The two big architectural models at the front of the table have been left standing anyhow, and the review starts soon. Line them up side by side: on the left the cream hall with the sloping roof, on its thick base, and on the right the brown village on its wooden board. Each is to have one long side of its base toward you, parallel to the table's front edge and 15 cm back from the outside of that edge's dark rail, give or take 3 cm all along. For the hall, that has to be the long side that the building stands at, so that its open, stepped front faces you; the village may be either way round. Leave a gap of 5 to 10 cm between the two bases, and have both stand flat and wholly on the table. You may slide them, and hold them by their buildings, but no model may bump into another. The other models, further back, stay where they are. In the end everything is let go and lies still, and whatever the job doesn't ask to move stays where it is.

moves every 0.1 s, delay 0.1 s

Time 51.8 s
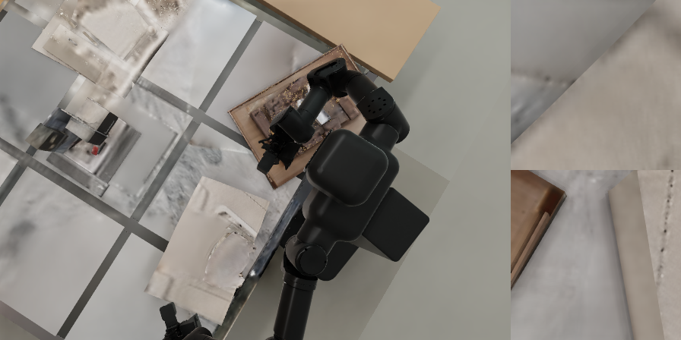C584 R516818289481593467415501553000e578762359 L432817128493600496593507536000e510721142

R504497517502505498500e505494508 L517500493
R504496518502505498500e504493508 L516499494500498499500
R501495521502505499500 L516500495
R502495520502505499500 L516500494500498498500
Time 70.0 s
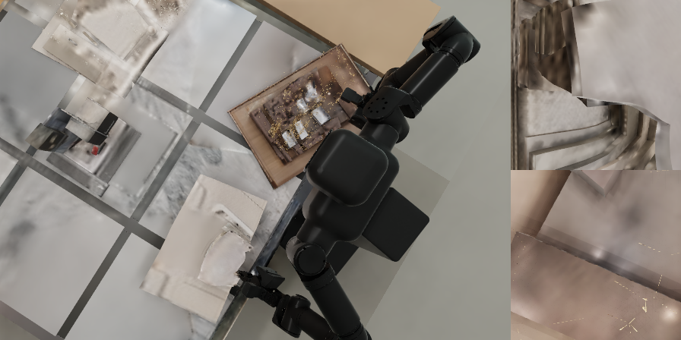C584 R621840345501600497554501584000e648705363 L484834174432567531541499591000e569726146

R487500526503499501500 L483498504500503501500
R487500525503499501500 L484499503
R488500520503499502500 L488499501
R488500520502499502500 L490498501500502501500
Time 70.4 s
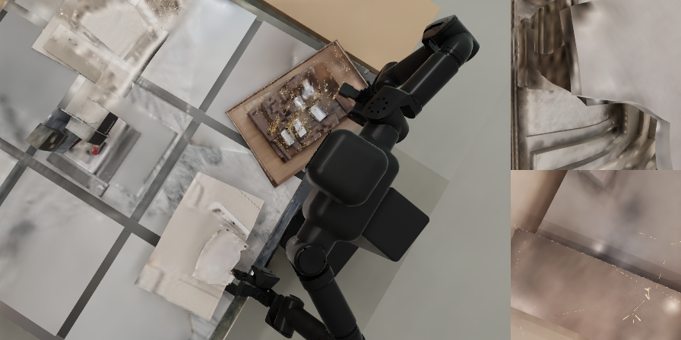C584 R619840351502600498553501585000e647705364 L479834176433567533544500590000e565727145

R488500521 L490499501
R486500525503500502500 L488499502
R485500526504499502500 L488498502500502501500
R486499523503499502500 L488498502
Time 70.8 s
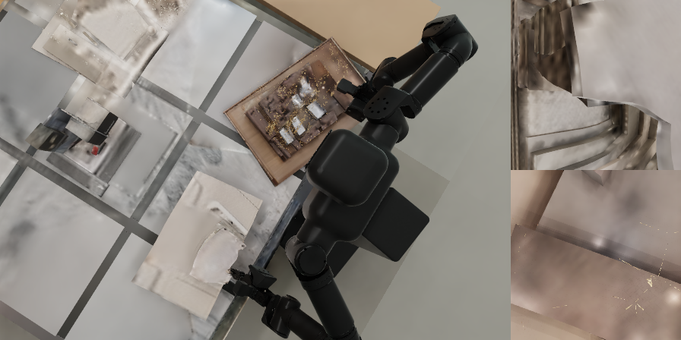C584 R617840356501600498552501585000e647705364 L476834176434567535546500589000e563728144

R486499523 L488498502
R487499520 L490499501500501501500
R486499521 L492498501
R486499521502499501500 L494498500
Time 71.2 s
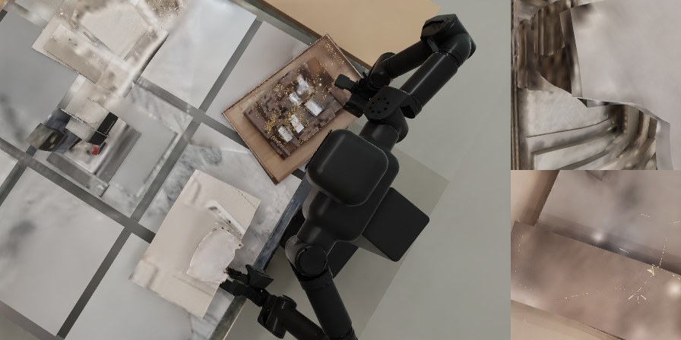C584 R614840360501600498552501585000e646706365 L473834177435567536548500588000e561729143

R484499523502498501500 L494498500500501501500
R483499524503499502500 L494498501
R483499523503499502500 L493498500
R484499522502499502500 L494499500
